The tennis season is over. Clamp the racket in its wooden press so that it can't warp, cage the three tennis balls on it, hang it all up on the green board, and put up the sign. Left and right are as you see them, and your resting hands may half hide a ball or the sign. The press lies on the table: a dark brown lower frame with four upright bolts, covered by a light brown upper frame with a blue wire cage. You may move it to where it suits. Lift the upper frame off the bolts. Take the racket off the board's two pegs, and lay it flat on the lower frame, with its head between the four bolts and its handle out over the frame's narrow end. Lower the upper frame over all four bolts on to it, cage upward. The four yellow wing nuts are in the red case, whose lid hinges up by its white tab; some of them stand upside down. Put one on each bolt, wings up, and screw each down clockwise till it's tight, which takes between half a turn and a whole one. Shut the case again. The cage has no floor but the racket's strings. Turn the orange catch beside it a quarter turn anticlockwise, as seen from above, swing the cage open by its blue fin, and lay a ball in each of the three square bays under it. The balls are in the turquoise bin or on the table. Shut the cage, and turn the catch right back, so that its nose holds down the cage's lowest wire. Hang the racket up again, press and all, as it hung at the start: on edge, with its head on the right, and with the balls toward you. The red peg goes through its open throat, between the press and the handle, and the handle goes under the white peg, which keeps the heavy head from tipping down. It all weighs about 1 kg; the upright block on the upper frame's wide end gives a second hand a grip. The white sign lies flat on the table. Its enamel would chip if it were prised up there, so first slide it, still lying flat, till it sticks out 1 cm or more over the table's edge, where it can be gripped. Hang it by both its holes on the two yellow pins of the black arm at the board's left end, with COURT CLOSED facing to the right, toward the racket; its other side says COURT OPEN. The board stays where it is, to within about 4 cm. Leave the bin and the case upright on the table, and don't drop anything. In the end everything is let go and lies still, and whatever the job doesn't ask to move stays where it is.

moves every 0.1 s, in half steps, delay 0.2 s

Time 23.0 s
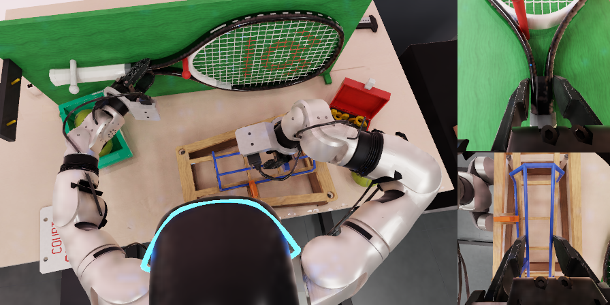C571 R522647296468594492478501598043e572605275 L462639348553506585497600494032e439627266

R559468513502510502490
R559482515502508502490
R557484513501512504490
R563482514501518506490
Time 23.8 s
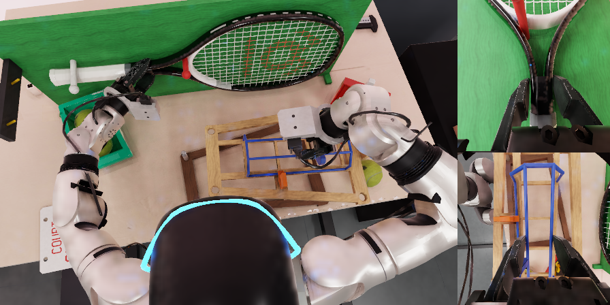C571 R540639299464593496494502600043e579599263 L462639348553506585497600494032e439627266

R563484516503530508490
R569484515503532508490
R565488514501530506490
R569490511501532506490
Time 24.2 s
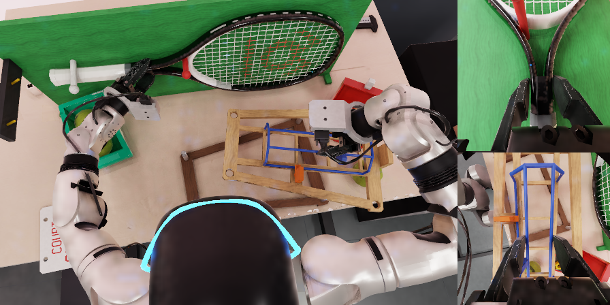C571 R552636301460592504513501599043e581596256 L462639348553506585497600494032e439627266

R576492507501536508490
R568492505501534506490
R566492502501534506490 L506492499505500491490
R575494499501538504490 L512486498508498481490
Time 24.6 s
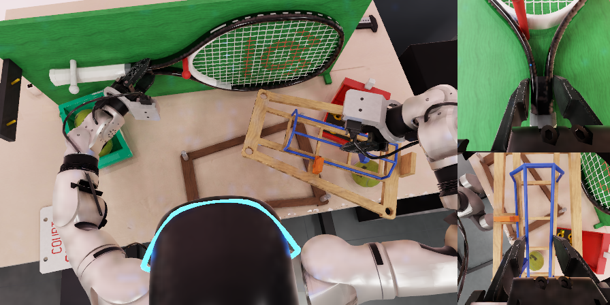C571 R563635302458590512531501595043e581593251 L462639348553506585497600494032e440628266

R569496499500534502490 L512484498508498481490
R567496496502534502490 L504480499511496479490
R576496491501540504490 L500476502513494475490
R564498492500534502490 L494478503513494479490
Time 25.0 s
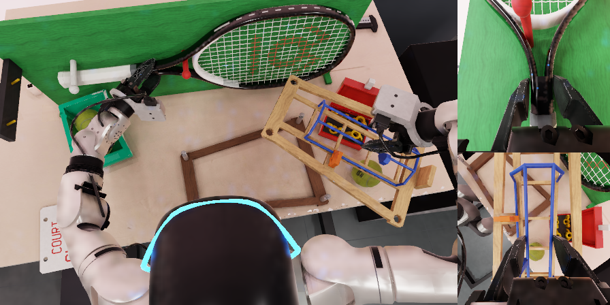C571 R574633302459589521550502587043e580591248 L467638347555498583506600498032e440630265

R566498488500536500490 L488480502510494487490
R575500483500540500490 L478486499505492493490
R592500475500550500490 L481488490505492495490
R594500474502552500490 L482486482505492495490
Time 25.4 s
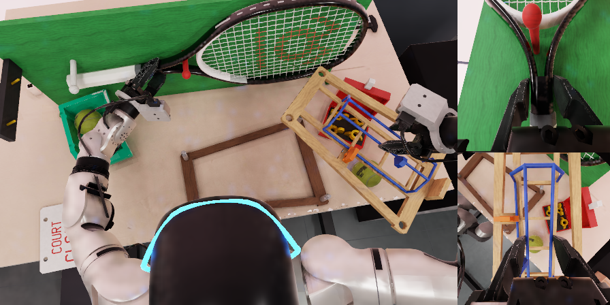C571 R583633300462588528564503577043e580590246 L468637347555493583512599500032e441631264

R592498471500552498490 L484484468504492497490
R595500470500554498490 L490480454504494497490
R595500468500554498490 L495480447504494497490
R597498466500556498490 L501480444506496497490
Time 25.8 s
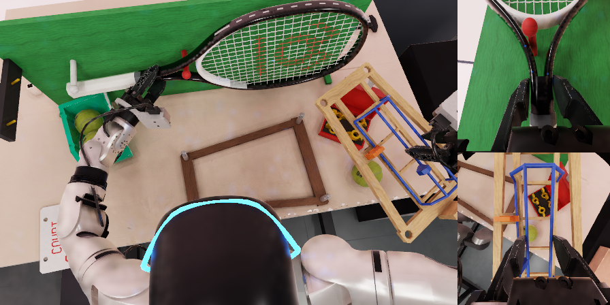C571 R598632296472587540584503554043e580590245 L467638340553493584513599500032e436633257

R597498464500554498490 L506482438500498496490
R597498464498554498490 L504480434497498496490
R568498470498538498490 L505468444483496492490
R543498477499522496490 L510458455473498489490
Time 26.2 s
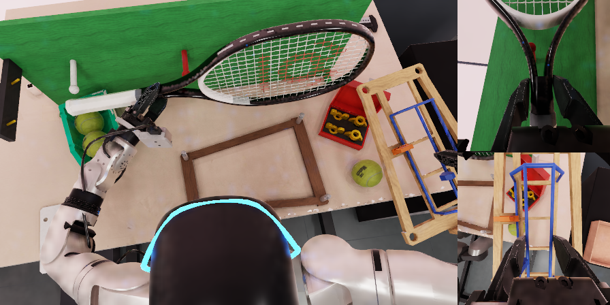C571 R610632293482587546595503531043e580591246 L470638329555495584513599497032e432633249

R521500480497510496490 L509456461463500487490
R516500484497508496490 L503464460459500487490
R516500486497508496490 L493470459457500489490
R516498486497508496490 L485472458457498489490
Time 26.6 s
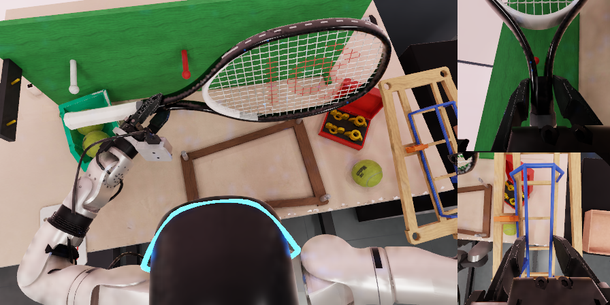C571 R613632292485587548597503525043e581592247 L473632321557510582517596476032e428627242

R514500488499506496490 L471474456457498489490
R509500491 L461476455457498489490
R505500495 L443482455457498489490e494452451
L435482456461498489490e498474451
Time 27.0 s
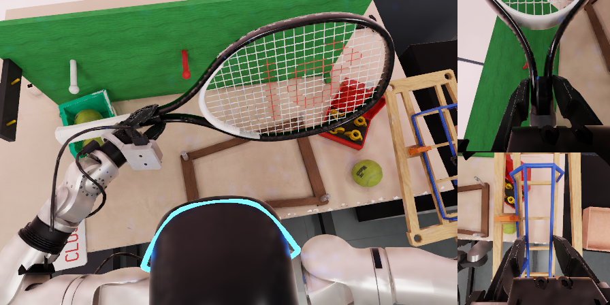C571 R615632291488587547598502522043e581592247 L470630311559530575521584449032e425618236

L447480475479496493490
L444486481482496496490
L439504472476498495490
L437516474474494497490
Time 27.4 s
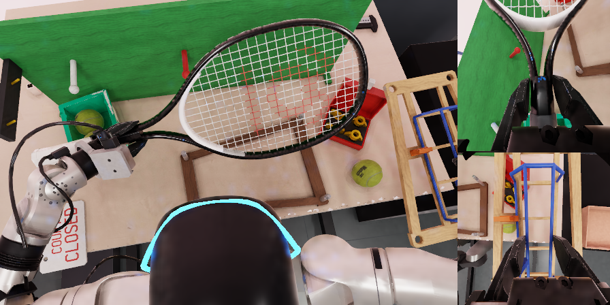C571 R615632291488587547598501522043e581592247 L461630303562543565524569431032e424614228

L445522473470496496490
L454534468465498494490
L464550463457500493490
L474556465455498492490
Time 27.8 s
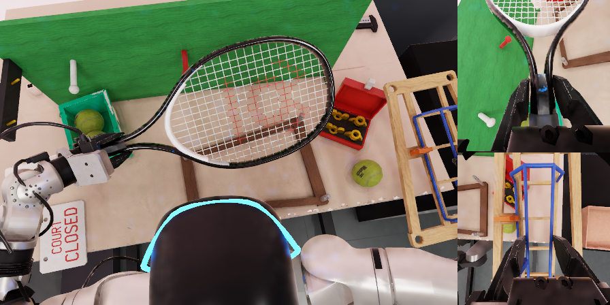C571 R615632291488587547598501522043e581592247 L455635297564552556524556420032e424615227

L497560463453502492490
L506560465453502492490
L503540478466500496490
L506534481470498496490
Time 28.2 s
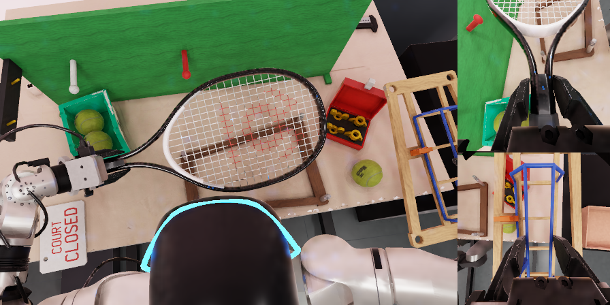C571 R615632291488587547598501522043e581592247 L454644291568562539523533408032e424613227

L510532481472498497490
L512534481472500497490
L508526485478498497490
L504524486480498499490
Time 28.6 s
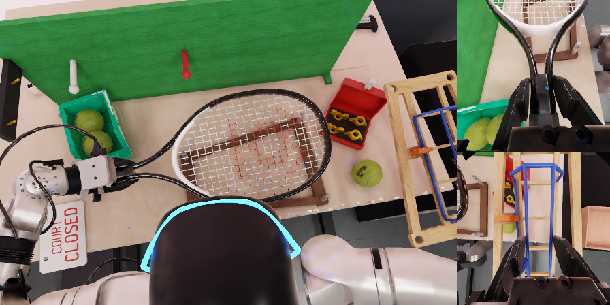C571 R615632291488587547598501522043e581592247 L458649288571565528521519404032e424612230

L502522486482498500490
L503516490484498500490
L501518488484496500490
L503516490484496500490
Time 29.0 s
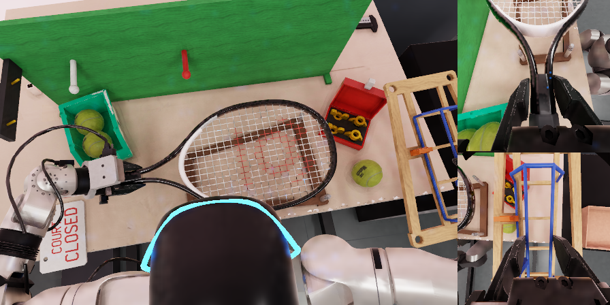C571 R615632291488587547598501522043e581592247 L460652286572566521519510402032e424612232

L503516490486498500490
L501514492488498500490
L495512493490496501490
L490508497494496501490
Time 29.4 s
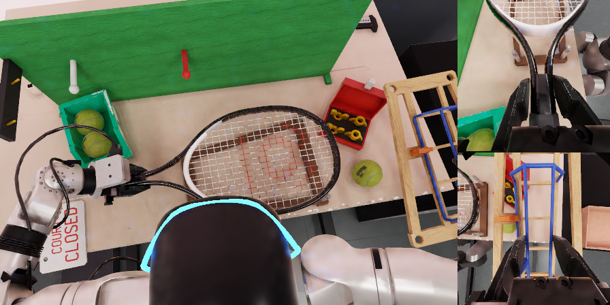C571 R615632291488587547598501522043e581592247 L462654285573566517518504402032e424613233

L490506499496496501490
L490504499496496501490
L488504500496496503490
L490502501498496502490
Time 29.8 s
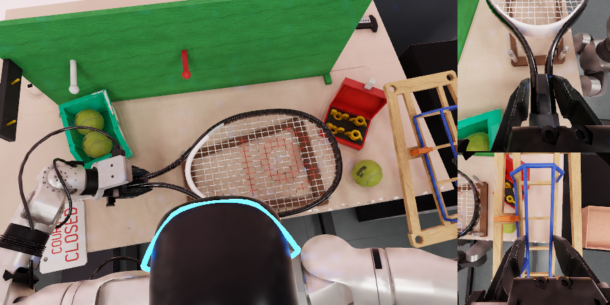C571 R615632291488587547598501522043e581592247 L462654284573566515518502402032e424614233

L492502499
hold
hold
hold
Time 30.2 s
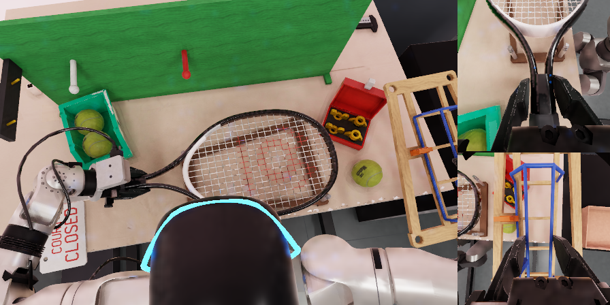C571 R615632291488587547598501522043e581592247 L461655284572567516520501402032e424614233

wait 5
L499520496495498491490
L497540494492496483490
L497550494492496487490
L497544496
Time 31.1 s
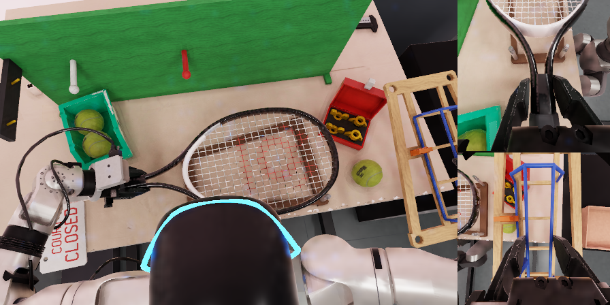C571 R615632291488587547598501522043e581592247 L461657284576563516522499402032e424616233

L498548498
L500556498
R473502509498484500490 L500562498
R443502519498468500490 L500564496
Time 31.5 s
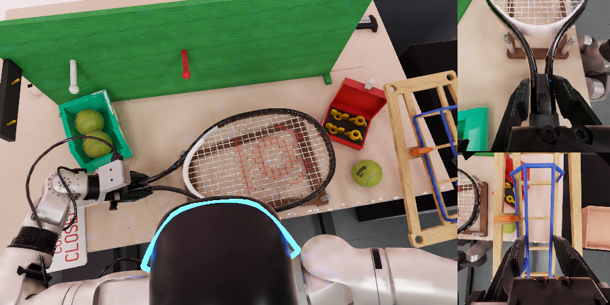C571 R615632291488587547598501522043e581591246 L461665284577561516523496403032e425623233

R422502526498456500490 L499550496
R418502528498452498490 L499538494
R420502528498450498490 L499524494
R420500528500450498490 L499522490494500503490
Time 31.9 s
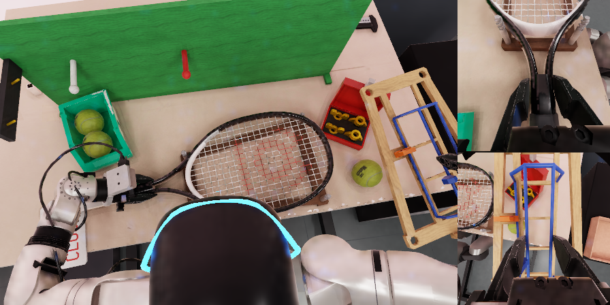C571 R603633294476588542590503544043e580590244 L461672285578560517522499402032e427628234

R420498530500450498490 L500522488492500503523
R416500530500450498490 L500520488492500503523
R416500530500450498490 L501518488492500503519
R414498527500450496490 L501516490494500503500
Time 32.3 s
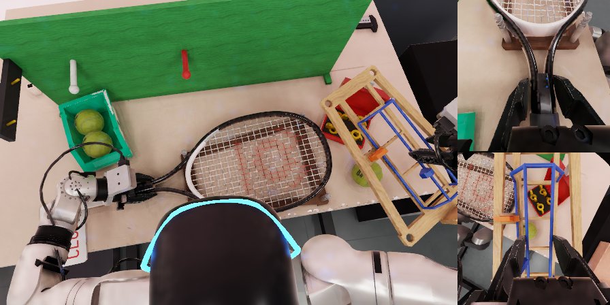C571 R589633298466588533574503567043e580590245 L461673285578560517521499402052e427629234

R412500523502452496490 L501516490494500503500
R411500519502454496490 L501516490494500503500
R436500514502466496490 L501516490494500503500
R436500510503468494490 L501516490494500503500
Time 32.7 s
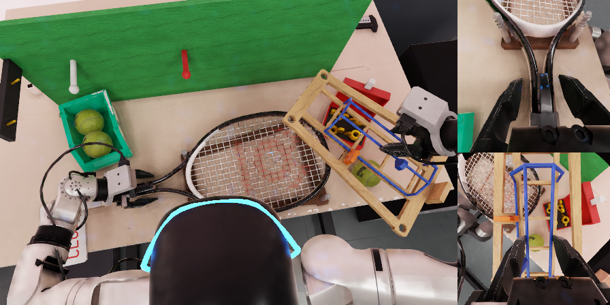C571 R577634300460589523555504583043e580591247 L461673285578560517521499402054e427629234

R431502507503466494490 L501516490494500503500
R431500507502468496490 L501516490494500503500
R429502505505468495490 L490508487494500503500
R425502503505468493490 L480498485494500503500
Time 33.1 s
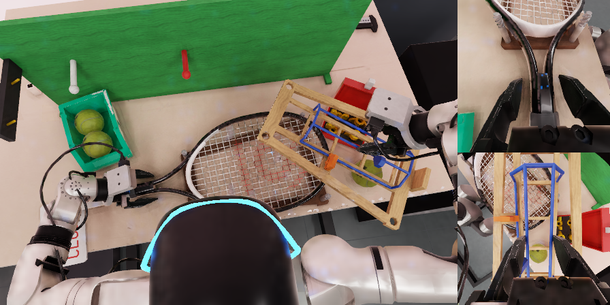C571 R566636301457589514539504592043e581592249 L461673285578560517521499402054e427629234

R425504503505468493490 L474494485494500503500
R425504501505468493490 L475486489
R424506498507468493490 L475486489
R420506496507468493490 L473486489
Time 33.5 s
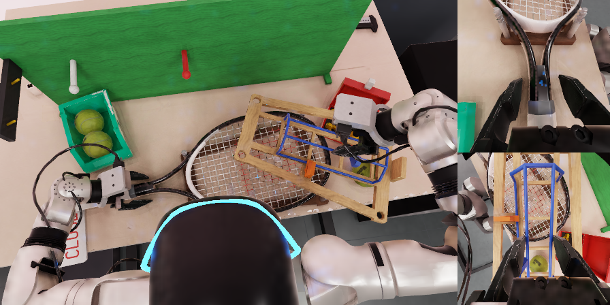C571 R554637300458591506523504597043e581594253 L457671283577562516522498402054e427627234

R420506494507470491490 L483492492
R418506494507468491490 L493498495
R420506494507470491490e480534564 L499504494
R428508497507472491490e476532563 L499506494
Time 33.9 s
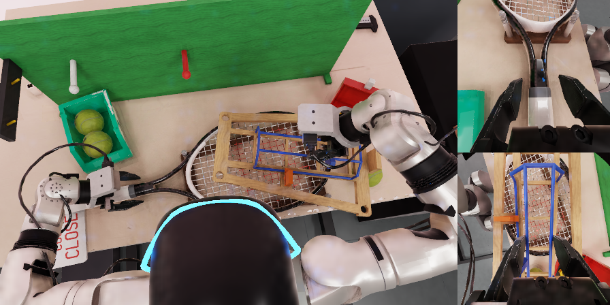C571 R540640298461592498504503600043e579598261 L454669283577561516522498402054e426625233

R437506500509476493490 L499506494
R451500504511482493490 L499506494
R460504501507484495490 L499506494
R466502502506488497490 L500506496e496488503
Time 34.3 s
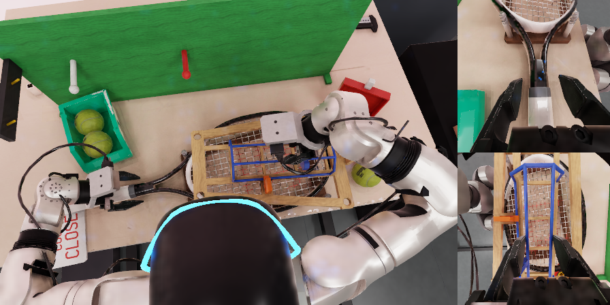C571 R528643296465593493488503599043e575603271 L453669283577561516522498402054e426625233

R473504503508490497490 L500504496e496486503
R479506503508492499490
R483506506508492499490
R483506508508492499490
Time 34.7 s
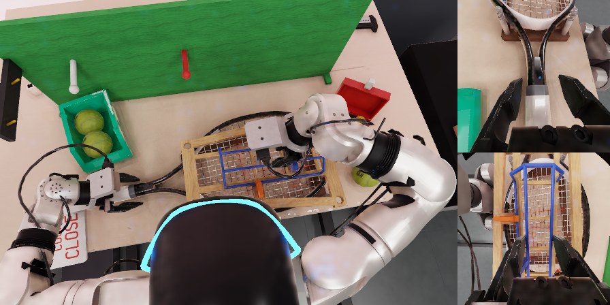C571 R525644295467594491484503599043e573604274 L453669282577562514521496402054e425624233

R483506506508492499490e491496511
R483506506508492499490e491494509
R483502504506494501490
R486500500502494502490
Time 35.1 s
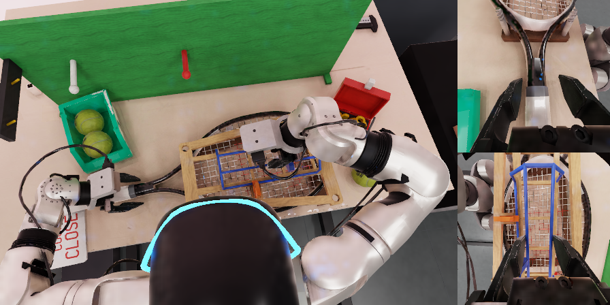C571 R523647296469595493482502598043e572605276 L453669282577562514521496402054e425624233

R488494502506494503490
R490492503506496503490
R490492503506496503490
R490492503504496502490
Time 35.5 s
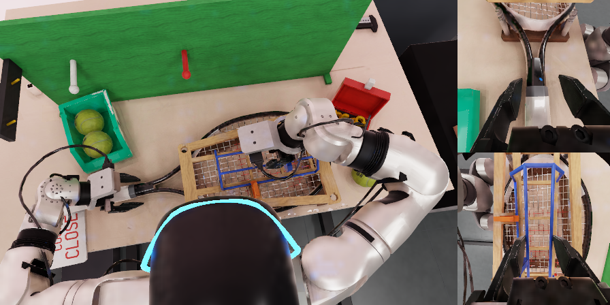C571 R523648296469595492481502598043e571604276 L453669282577562515521496402054e425623233

R492490503504496500490
R494492503
R498496502
hold
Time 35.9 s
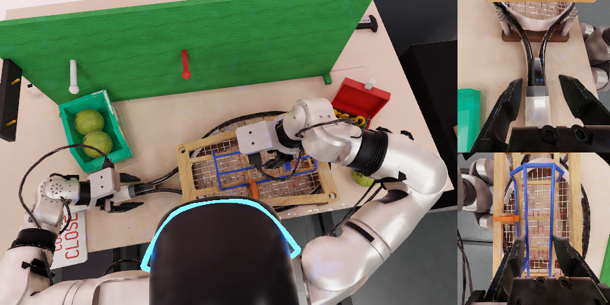C571 R522647296468594492479501598043e571604276 L453669282577562515521496402054e425623233

hold
L511500507513500506500
L521502513527498509500
L531508512527502509500
L531510514519502506500
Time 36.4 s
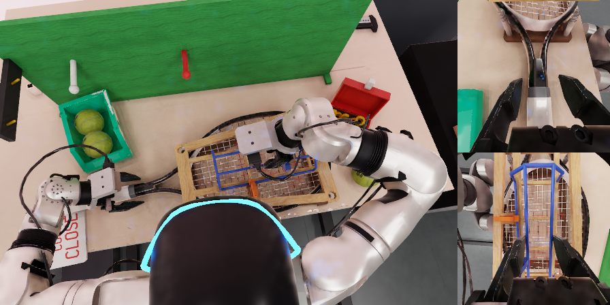C571 R522647296468594493479501598043e571604276 L455670283575563519523503403054e425623233

L525514511511502505500
L520516504
L514512502
L512508501
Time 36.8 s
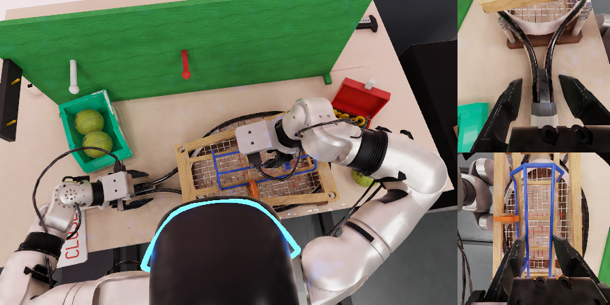C571 R522647296468595493479500598043e571604276 L459671285573563525522513403054e426624232

L508506499
L506504497
L504504497500500500460
L504504499500500500460
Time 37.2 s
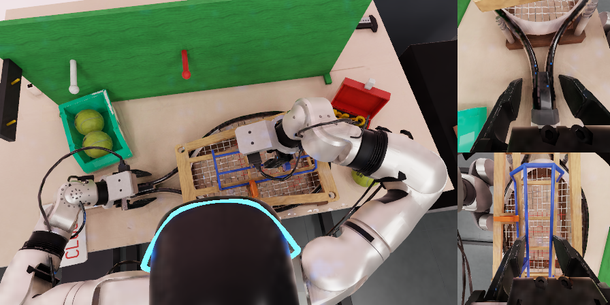C571 R522647296468595493479500598043e571604276 L460672285573564525522513403054e426625232

L502504498500500500460
L502502498500500500470
L502502498500500500469
L502502498500500500469
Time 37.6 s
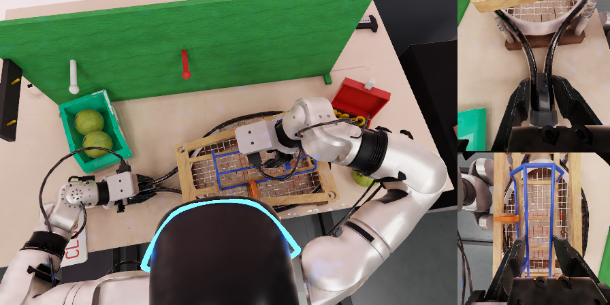C571 R522647296468595493479500598043e571604276 L460672285573564525522513403031e426625232

L500502498
L500500496498502500490
L499500494496502498490
L499500492494504497490
L499504494490502499490
L499506494486502500490
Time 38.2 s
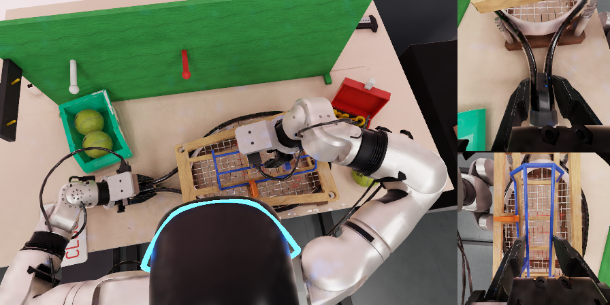C571 R522647296468595493479500598043e571604276 L460672285573563525522513403031e426625232

L499506496486502502490
L499508496486502502490
L499508496486502500490
L499510494484500500490
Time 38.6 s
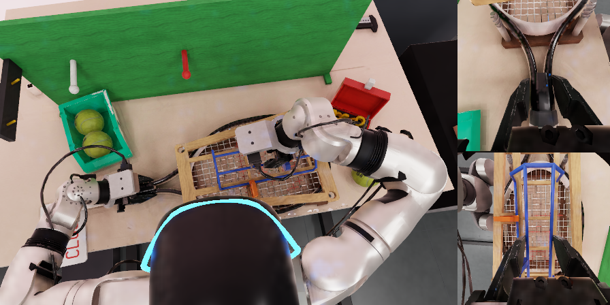C571 R522647296468595493479500598043e571604276 L460673285573565520521506402031e426626234

L499506494488500500490
L499504494492500501490
L499504494
L499504494
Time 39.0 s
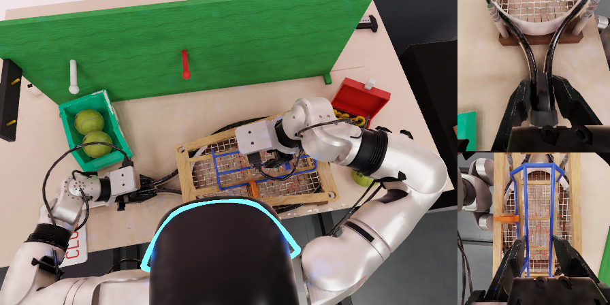C571 R522647296468595493479500598043e571604276 L460674285573566517521502402031e426626235

L499502494
L499502494
L499502494
L499502494
L499502496
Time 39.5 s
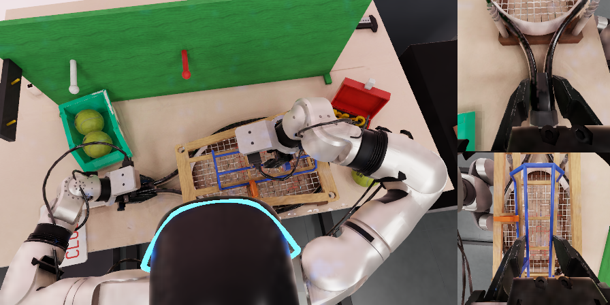C571 R522647296468595493479500598043e571604276 L460674285573566516521501402031e426626235

L499502496
L499502496
L499502496
L499502496
L499502496
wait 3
R502508502502502500490
R503516504502502498490
R503520504
R502518502
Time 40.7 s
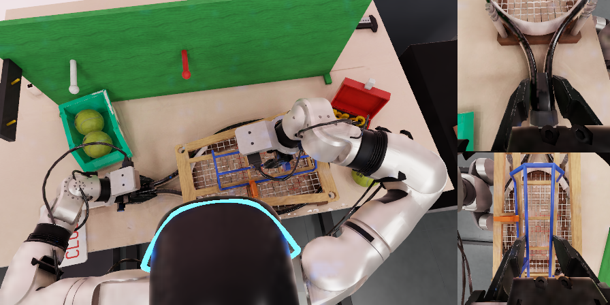C571 R522648296468595493479500598043e571604276 L460674284573566515520501402031e426626235

R500516500
R500514500
R501512504
R501510506
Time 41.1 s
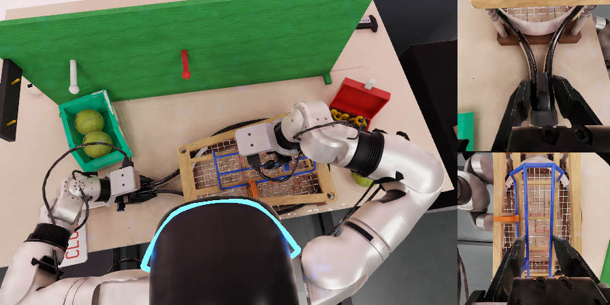C571 R522650296469595494480500598043e571606277 L460674284573566515520501402031e426626235

R498506504
R496504501
R499502496
R501502492
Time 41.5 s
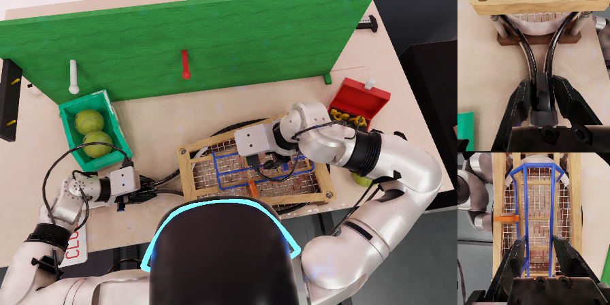C571 R521651297469595494479500598043e571606277 L460674284573566515520501402031e426626235

R503500492
R505500495
R506500499
R506500501
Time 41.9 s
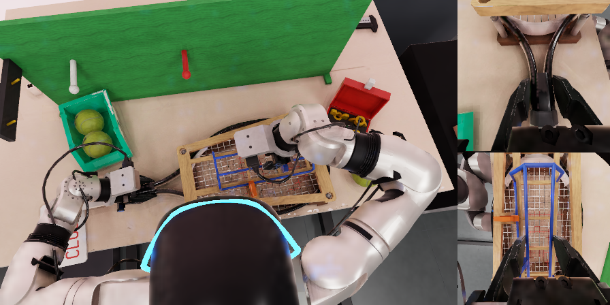C571 R522651296470595495480499598043e571606277 L460674284573566515520501402031e426626235

R504500502
R503500504
R500504502
R498508500
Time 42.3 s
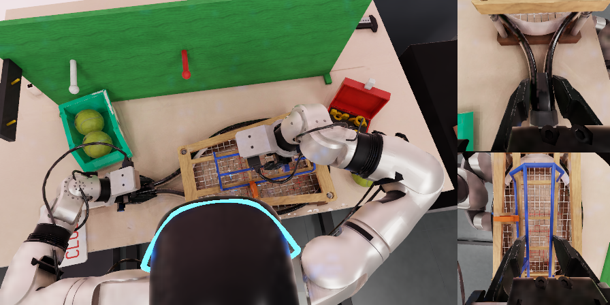C571 R522651297469595494479499598043e571606276 L460674284573566515520501402031e426626235

R498508498
R500506498
R502504498
R502504498
